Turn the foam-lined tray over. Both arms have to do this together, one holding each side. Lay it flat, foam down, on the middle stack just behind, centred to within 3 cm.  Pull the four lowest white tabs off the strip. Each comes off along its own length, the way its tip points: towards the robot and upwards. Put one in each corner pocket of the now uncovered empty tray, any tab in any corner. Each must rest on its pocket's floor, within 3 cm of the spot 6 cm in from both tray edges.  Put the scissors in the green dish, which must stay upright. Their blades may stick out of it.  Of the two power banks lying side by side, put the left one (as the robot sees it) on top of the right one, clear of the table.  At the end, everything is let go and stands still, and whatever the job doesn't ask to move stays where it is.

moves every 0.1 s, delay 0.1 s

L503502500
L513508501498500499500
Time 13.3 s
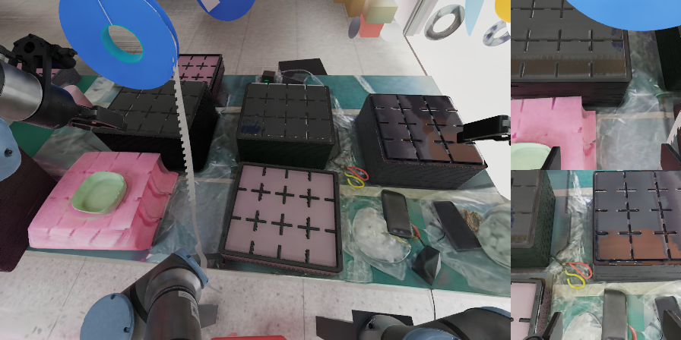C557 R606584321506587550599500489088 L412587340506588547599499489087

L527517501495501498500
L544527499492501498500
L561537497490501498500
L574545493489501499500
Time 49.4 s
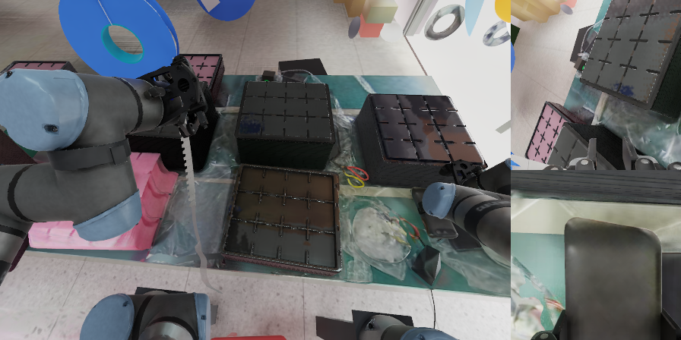C557 R642675318499600509600501499077 L463580352520561576532570436027

R564507476500496500490
R539505484
R520504491
R510503496
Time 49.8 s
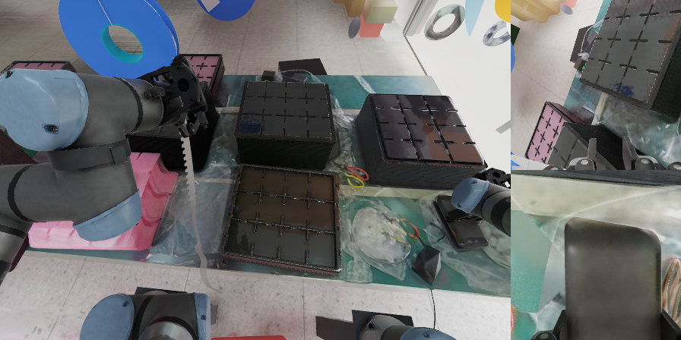C557 R660677312499600509600500502077 L463580352520561576532570436027

R504502498
R502502499
hold
hold
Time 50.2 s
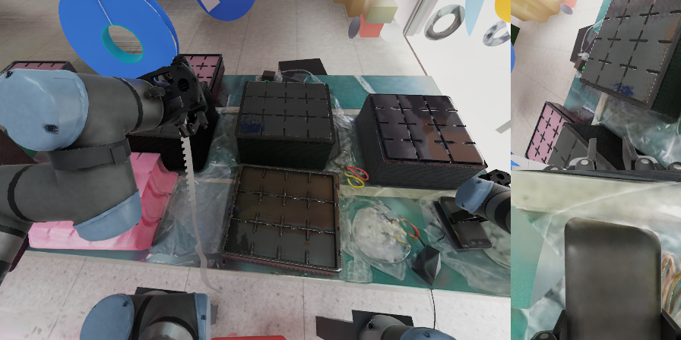C557 R662677311499600509600501503077 L463580352520561576532570436027

hold
R500506501
R500516501
R500520500
R499518499
R499513499
R499508499
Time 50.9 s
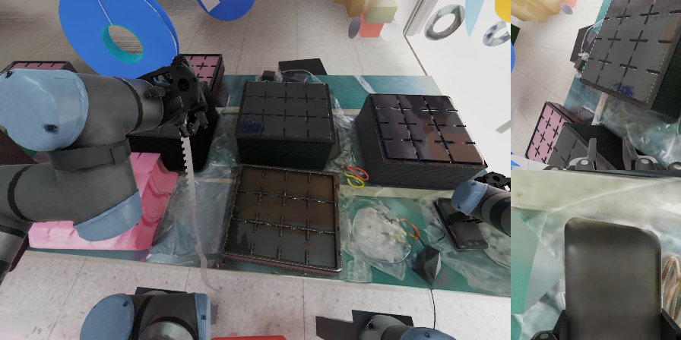C557 R662681311499600509600501503077 L463580352520561576532570436027

R499505499
R499502500
hold
hold
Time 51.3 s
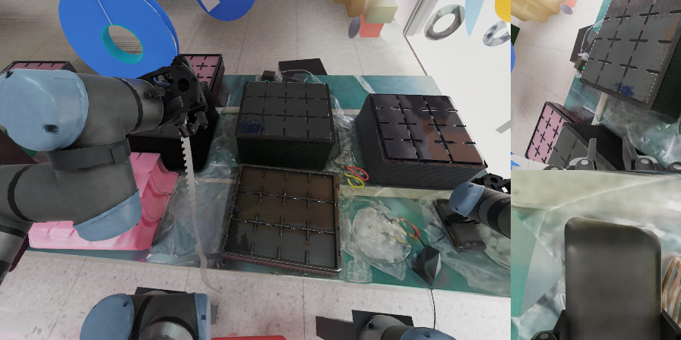C557 R662682311499600509600500503077 L463580352520561576532570436027

hold
R499500499500500500514
R499500499500500500511
R499500499500500500511
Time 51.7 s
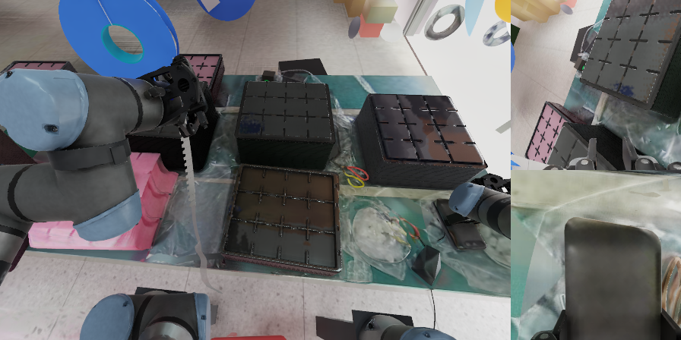C557 R662682311499600509600500503077 L463580352520561576532570436027

R499499499499500500511
R499489499499500500510
R500478500
R500456497
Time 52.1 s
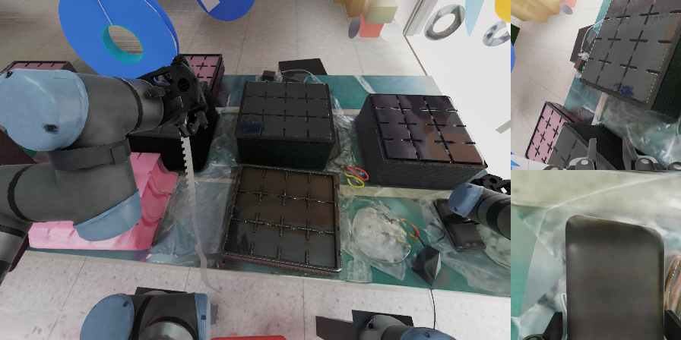C557 R662682311499600509600501503088 L463580352520561576532570436027

R500438493
R499432490
R499432486
R499449488
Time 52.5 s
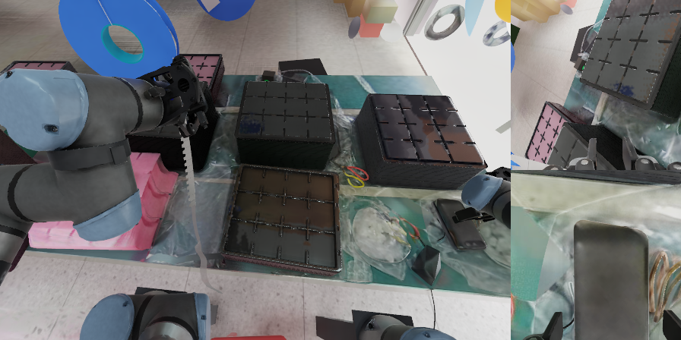C557 R662670310499600508600501503088 L463580352520561576532570436027

R500465491
R500480495
R500488497
R500493498
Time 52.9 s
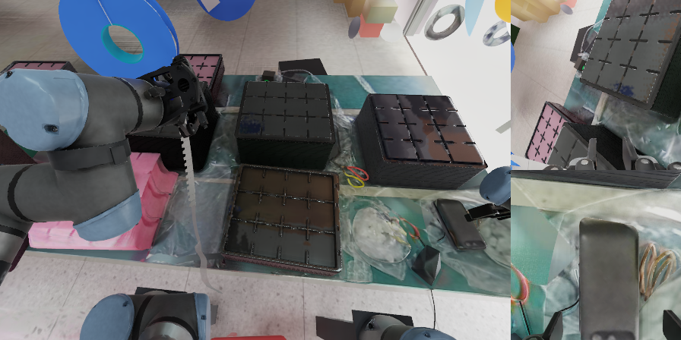C557 R662661308499600508600500503088 L463580352520561576532570436027

R500495499
R500496499
R500497499
R500497500
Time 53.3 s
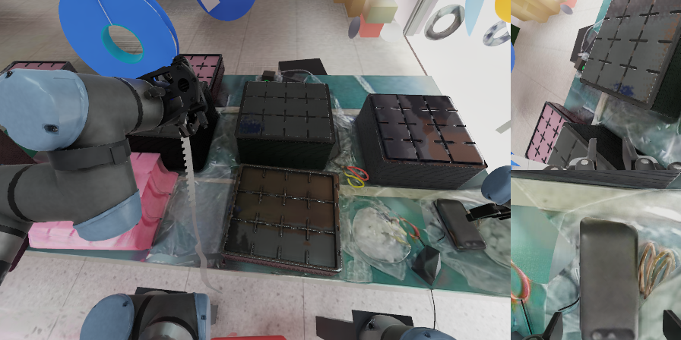C557 R661660308499600508600500503088 L463580352520561576532570436027

R500498500
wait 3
L497504498499500500500
L487515495495497499500
L474533488490494498500
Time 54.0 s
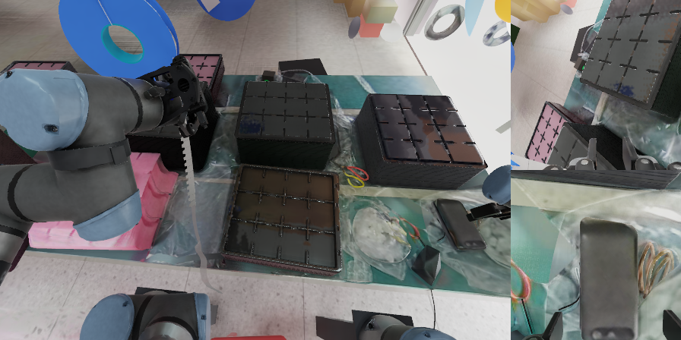C557 R661660308499600508600500503088 L463580352520562576532569436027

L459553479483489496500
L446573469477484493500
L439590457472480489500
L438602446469476484500
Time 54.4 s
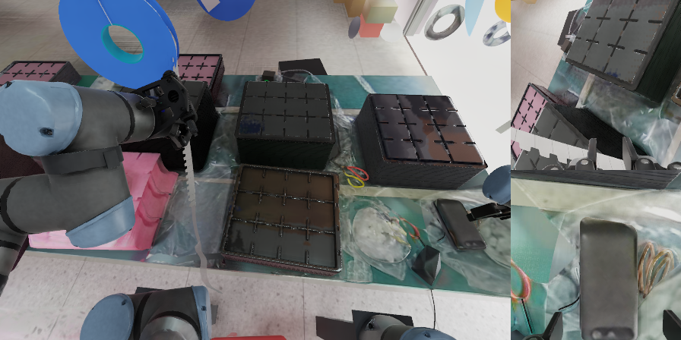C557 R662660308499600508600500503088 L454591348516570570540560431027

L454581454476481486500
L460585448475478482500
L468588444475476479500
L474594439473473474500
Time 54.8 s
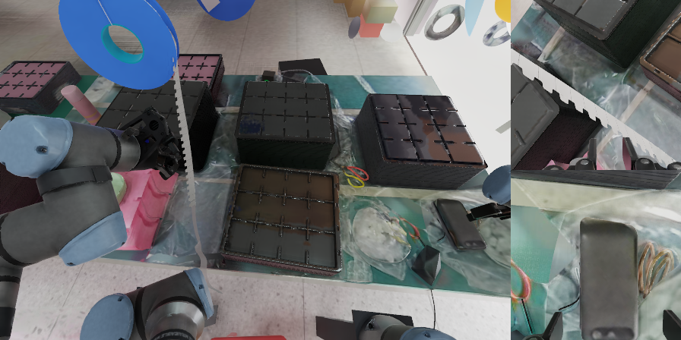C557 R661660308499600508600500503088 L441613336514583555558538428027

L483595438474470470500
L493590442476469468500
L502580451480470468500
L508567462484473471500
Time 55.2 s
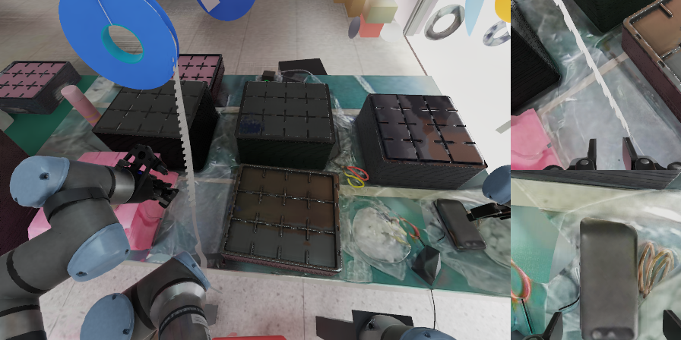C557 R661660308499600508600500503088 L435636322522589540580507440027

L511553473488477475500
L510537482492483481500
L507523490495488488500
L505513495497493493500
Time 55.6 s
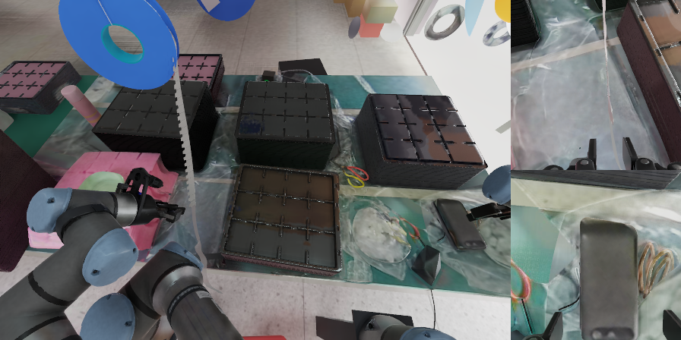C557 R661660308499600508600500503088 L437649314534587535589483457027

L503507497499496496500
L502504499
L501502499
hold
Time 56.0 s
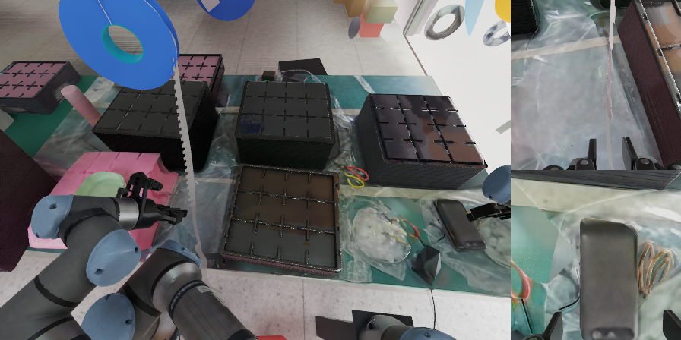C557 R661660308499600509600500503088 L438652313536586535590478462027

hold
hold
hold
hold
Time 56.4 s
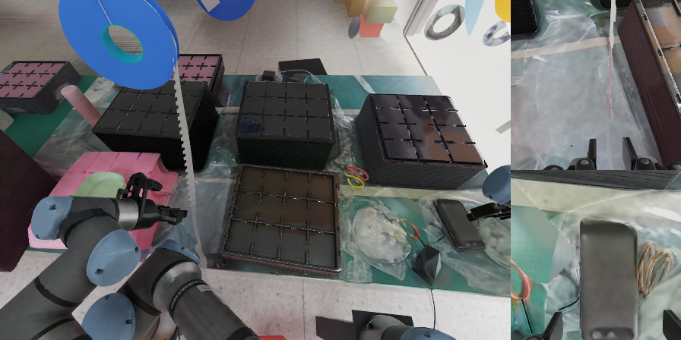C557 R661660308499600509600500503088 L438652313536586536590478462027

L501502502
L502505508
L505510514
L510514520
L515516522
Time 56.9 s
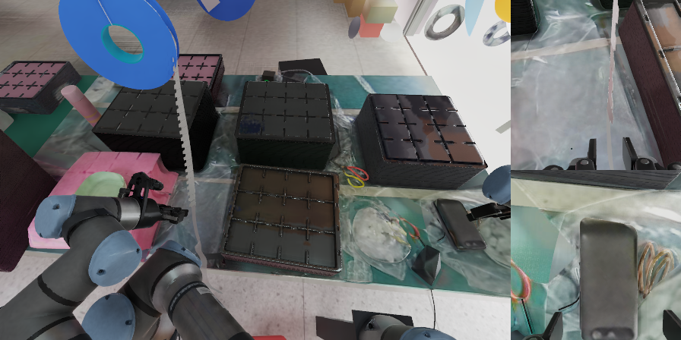C557 R661660308499600509600500503088 L438653314536586536590478462027

L516514520
L513510514
L509506509
L505503505
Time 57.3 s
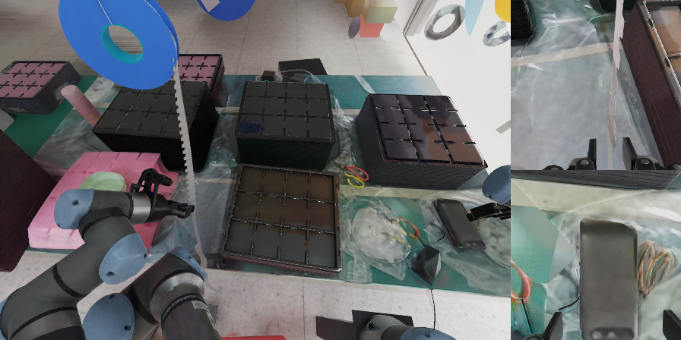C557 R661660308499600509600500503088 L441656319536586536590478462027

L502502502
L501501501
hold
hold
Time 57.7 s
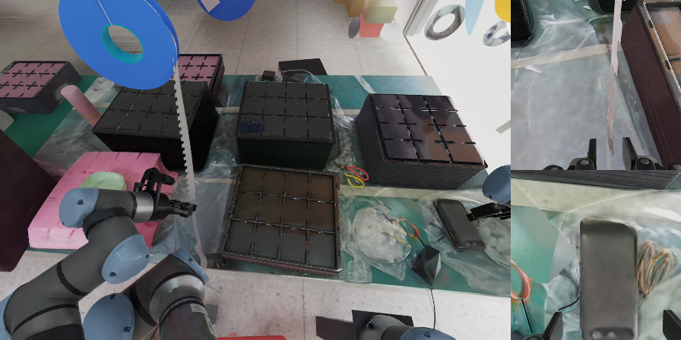C557 R661660308499600509600500503088 L442657320536586536590478462027

L500500500500500500473
L500500500500500500473
L500500500500500500473
hold
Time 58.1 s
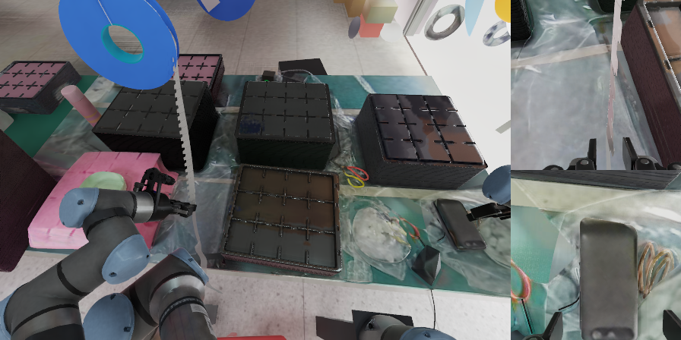C557 R661660308499600509600500503088 L442657320536586536590478462023

L500500500500500500480
hold
hold
hold
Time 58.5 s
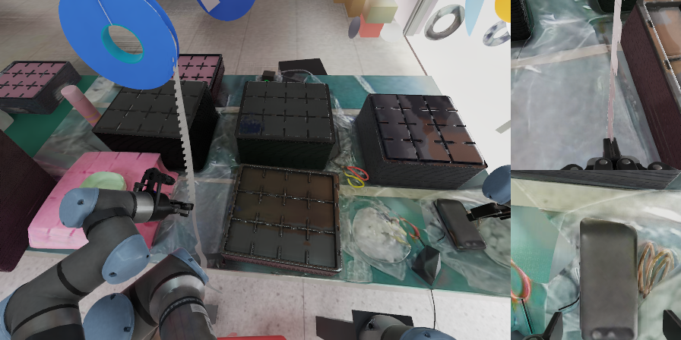C557 R661660308499600509600500503088 L442657320536586536590478462002

L498497498
L497495495
L493490488
L489486483
L486483478
L484480475
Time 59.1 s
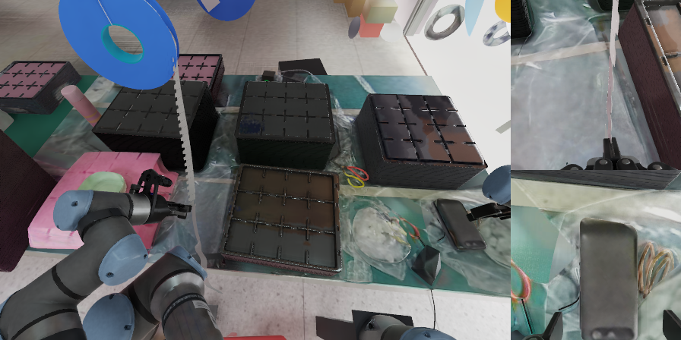C557 R661660308499600509600500503088 L441655317537586536590477462002

L489479478499501500498
L495479481498503500498
L506479488496505498498
L514479493494507497498
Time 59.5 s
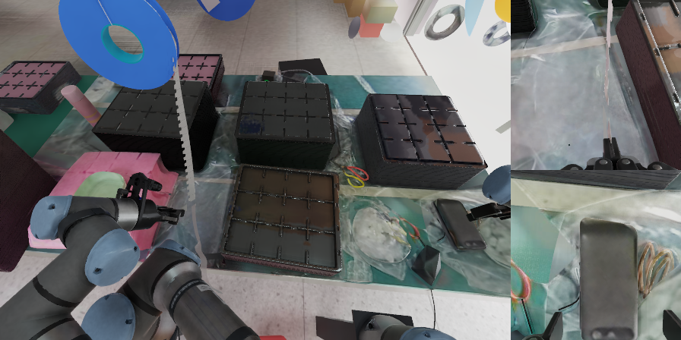C557 R661660308499600509600500503088 L438651312537586535589477461002

L514484497495506498498
L511489498496504498498
L506493500498503499498
L502496500
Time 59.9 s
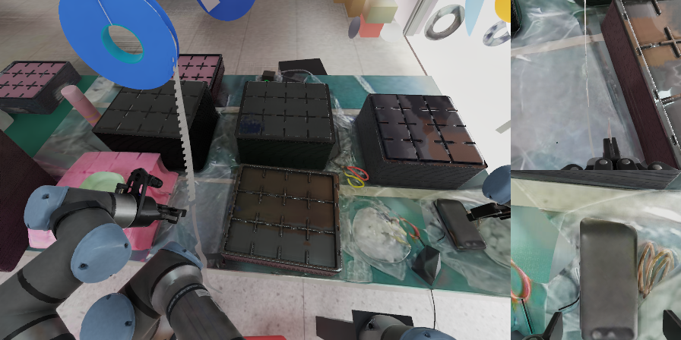C557 R661660308499600509600500503088 L441647310541587529587473458002

L501497500
L500498501
hold
hold
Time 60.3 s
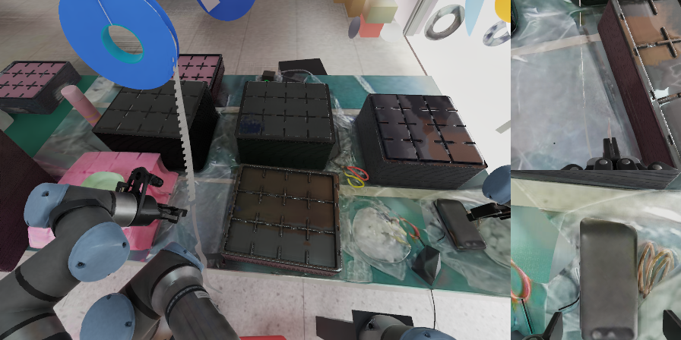C557 R661660308499600509600500503088 L442647310542586528586472457002

hold
L499498501
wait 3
L503502500
L514508501499501499498
L531516500498503496498
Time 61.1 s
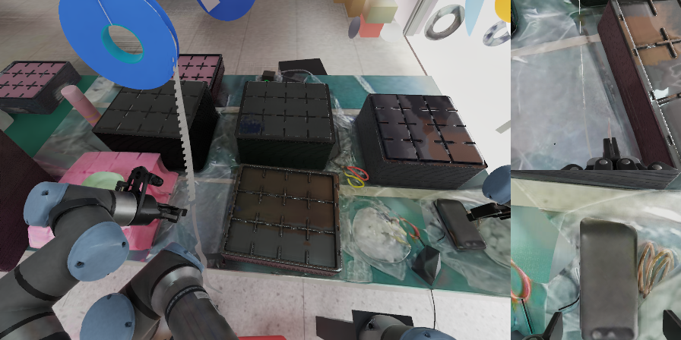C557 R661660308499600509600500503088 L442646311541587528586473457002

L552527497497506493498
L572535490495508491498
L588540480494510489498
L596542467492510488498
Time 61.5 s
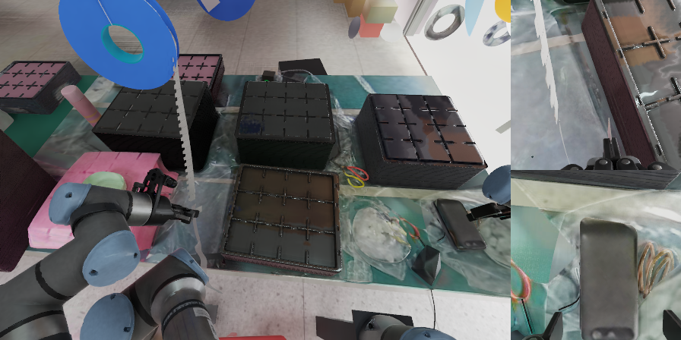C557 R661660308499600509600500503088 L452651311546585525583468454002

L596541456491511488498
L585536451491510490498
L566528456493508492498
L544519467495505495498
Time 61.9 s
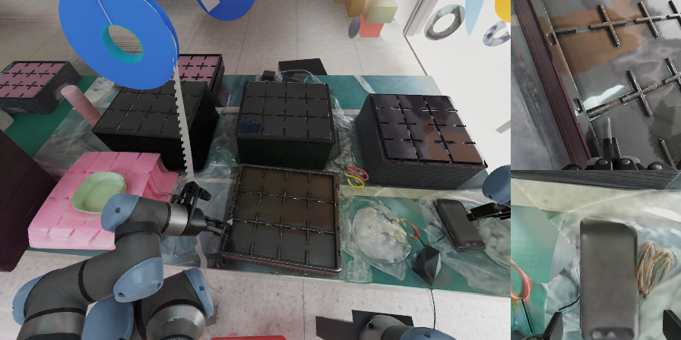C557 R661660308499600509600500503088 L472660304555582516576459450002

L526512479497503497498
L513507488498502498498
L506504493
L503503496
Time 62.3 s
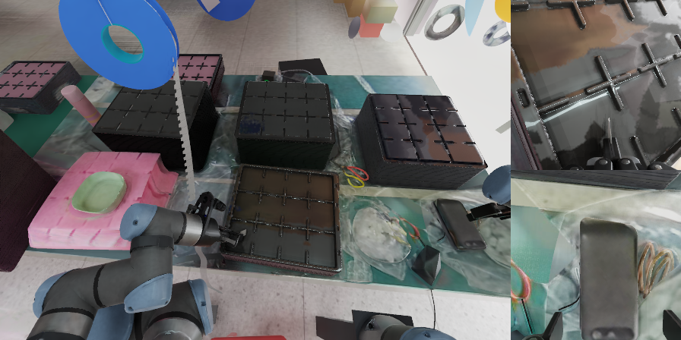C557 R661660308499600509600500503088 L483664296559580511572454449002

L502502497
L501502498
L501502498
L500502498
L500502498
L500502498
L500502499
L500502499
L501502499
hold
L500501499500499500514
L500501499500500500509
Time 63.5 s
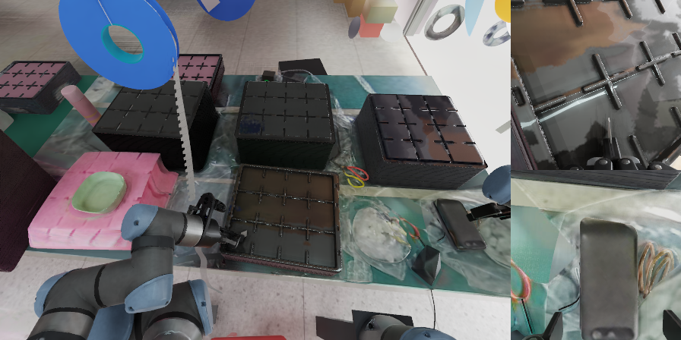C557 R661660308499600509600500503088 L483664296559580510572453448002

L500501499500500500509
L500500499500500500509
L495494498499500500505
L490487497
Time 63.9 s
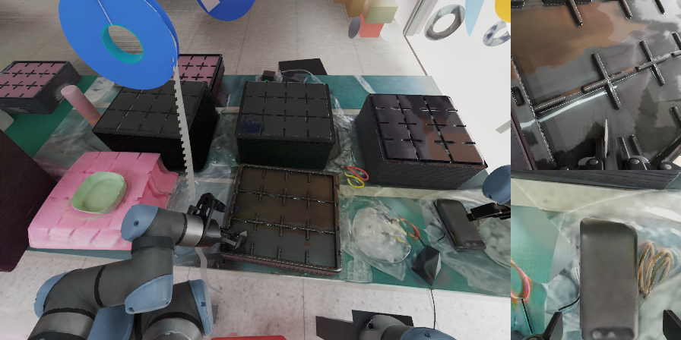C557 R661660308499600509600500503088 L483664296559580510572453449013

L476476502501498502516
L463466508503496503516
L458465511505494504516
L457466512505494504516
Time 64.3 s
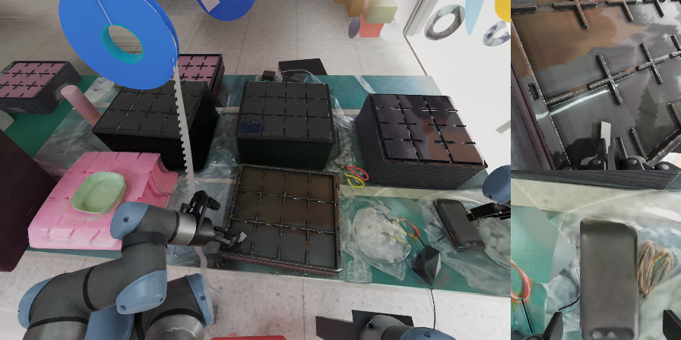C557 R661660308499600509600500503088 L478660296558580511573454449014

L468475509504495503510
L479484506503497502500
L489491503502498502500
L494495501
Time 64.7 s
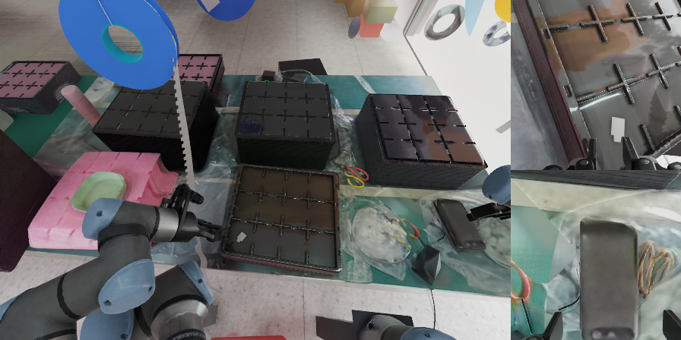C557 R661660308499600509600500503088 L470653299556581516576458451027

L497497501
L498498500
hold
hold
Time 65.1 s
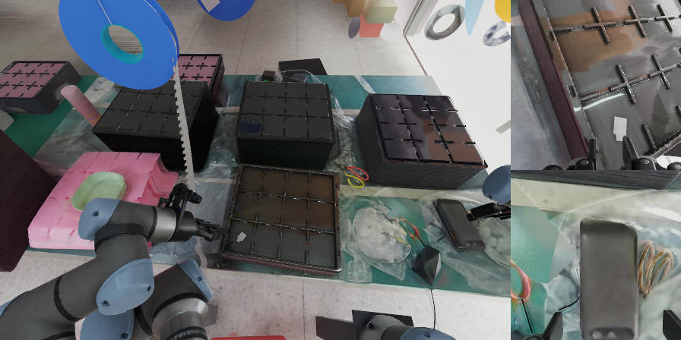C557 R661660308499600508600500503088 L469652299555582517577459451027

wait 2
L492498507501499501500
L471495523504495504500
L443491540508490508500
L416487552510486513500
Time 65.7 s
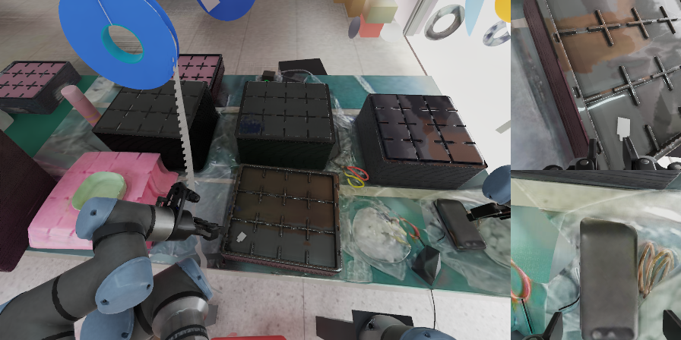C557 R661660308499600508600500503088 L467652301554582519578460452027

L402485552511484515500
L410487542509486514500
L434490528506490510500
L458494516503494506500
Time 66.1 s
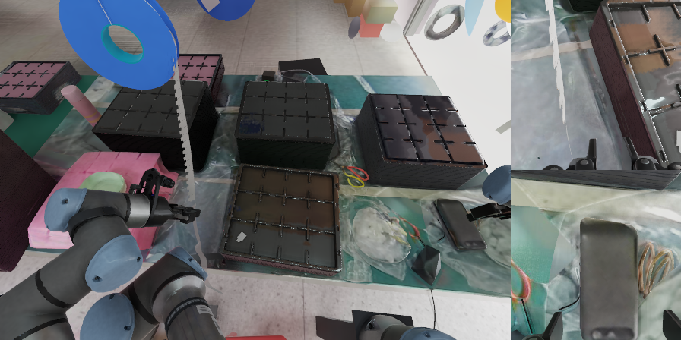C557 R661660308499600508600500503088 L446648313541585532587473459027

L477497508501497503500
L489499504
L495500502
L498500501
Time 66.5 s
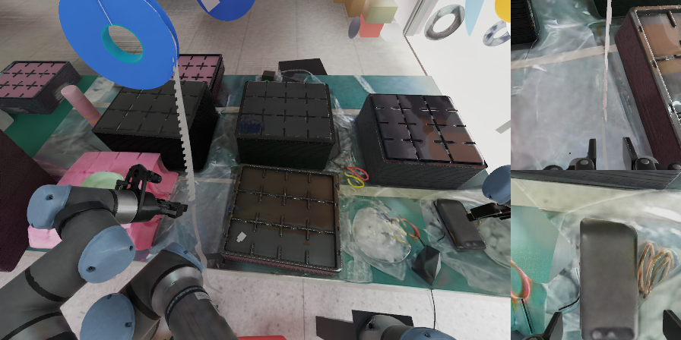C557 R661660308499600508600500503088 L439647316537586535590477462027

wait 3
L500502502
L501506508
L505511514
L511517520
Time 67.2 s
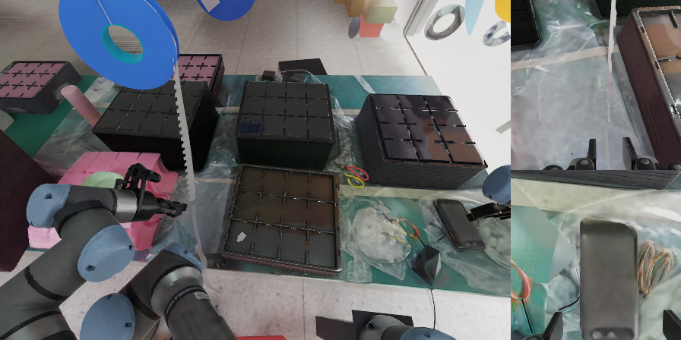C557 R661660308499600508600500503088 L438647316536586535590478462027

L515520522
L516518519
L513513513
L509509507
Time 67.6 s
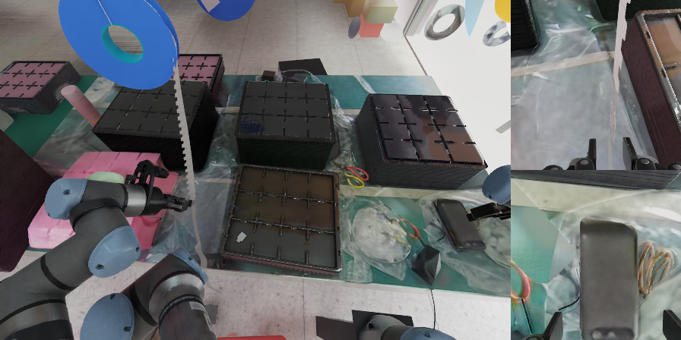C557 R661660308499600508600500503088 L441651321536586535590478462027

L506506503
L504504501
L502503500
L502503499
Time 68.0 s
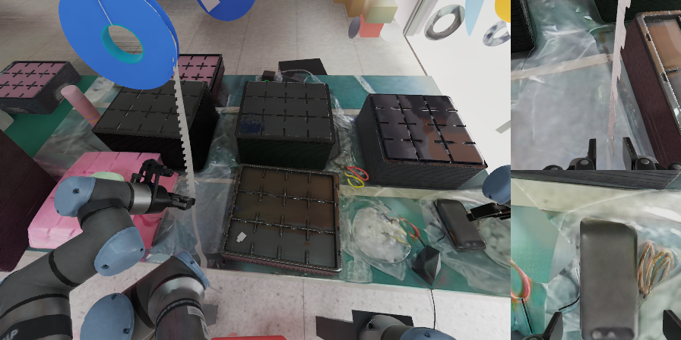C557 R661660308499600508600500503088 L442652323536586535590478462027

L501502499
L501502499
L501502499
L501502499
L501502499
L501502499
L501502499
L501502499
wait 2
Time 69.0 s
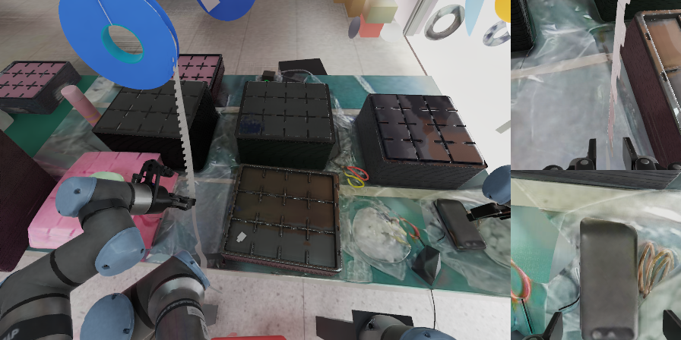C557 R661660308499600508600500503088 L442653323537586535590477462027

hold
hold
L500499501500500501473
L500499501500500501473
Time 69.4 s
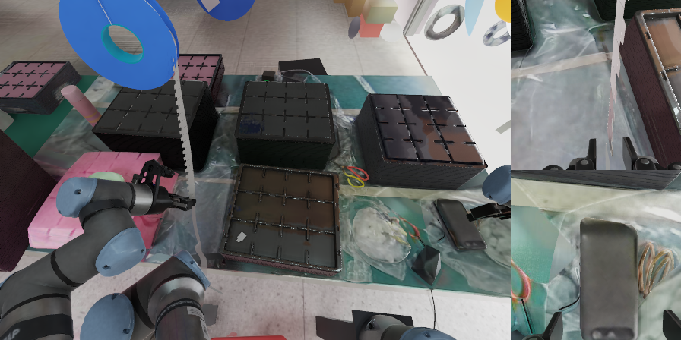C557 R661660308499600508600500503088 L443653323537586535590477462027

L500499500500500500473
hold
L499499500501500500480
L499499500501500500495
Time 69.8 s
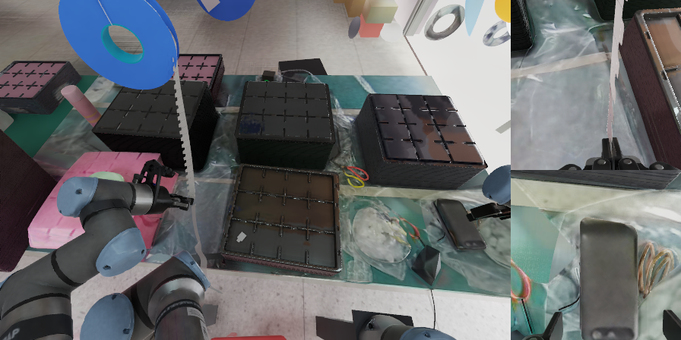C557 R661660308499600508600500503088 L443653323537586535590478462003

hold
hold
hold
L498497498
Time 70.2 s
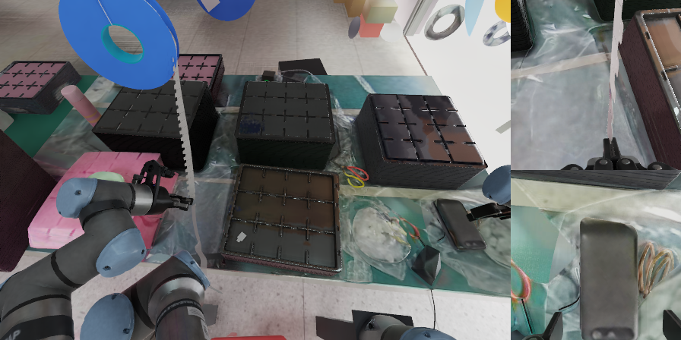C557 R661660308499600508600500503088 L443653323537586535590478462002

L496495495
L493490489
L489486483
L486482478
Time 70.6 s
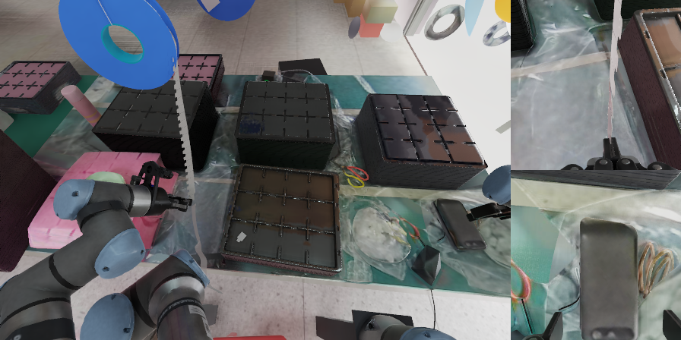C557 R661660308499600508600500503088 L442652321537586536590478462002

L484479475
L491477478
L499476482
L520470490500501500498
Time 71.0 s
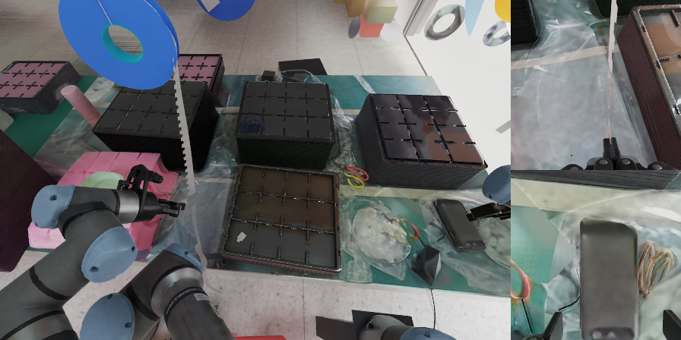C557 R661660308499600508600500503088 L438648316537586535590478462002

L539463497500502501498
L547462502
L550463505501503501498
L538472504
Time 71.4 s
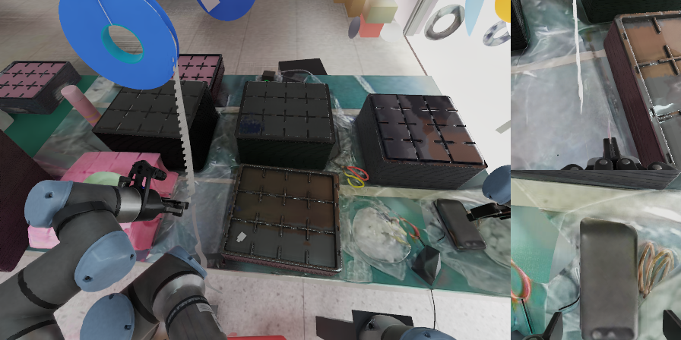C557 R661660308499600509600500503088 L445641314537586535589478461002

L526481503
L515488502
L507493501
L503496501
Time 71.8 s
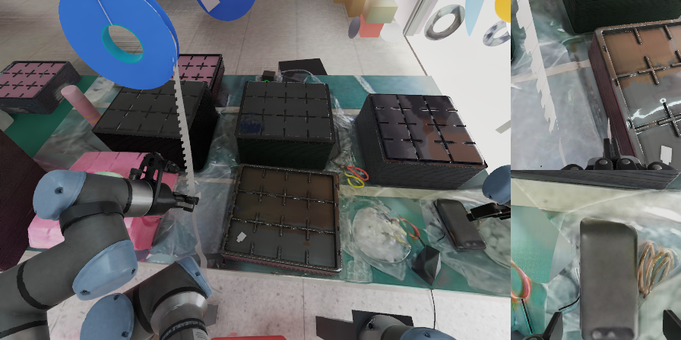C557 R661660308499600509600500503088 L453636315537586535589478459002

L501497501
L500498501
L500498501
L500498501
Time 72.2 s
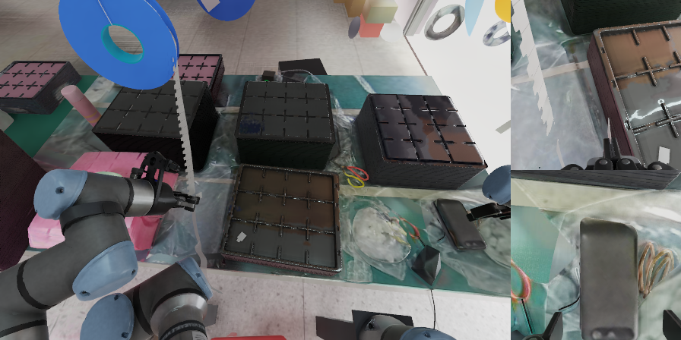C557 R661660308499600509600500503088 L454635315537586535589478459002

L500498501
L499498500
L499498500
L499498500
L499498500
L500498501
L500498501
L500498501
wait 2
L501499501
L506499504500501499498
L513499508499503498498
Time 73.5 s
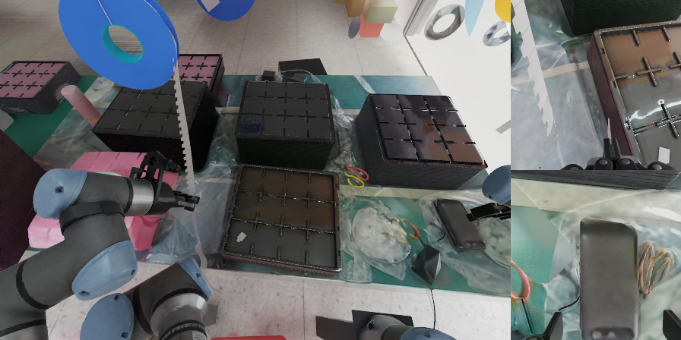C557 R661660308499600509600500503088 L454635315537586535589479459002

L523500512499505498498
L536502516498508497498
L550506518497510496498
L565510518496512495498
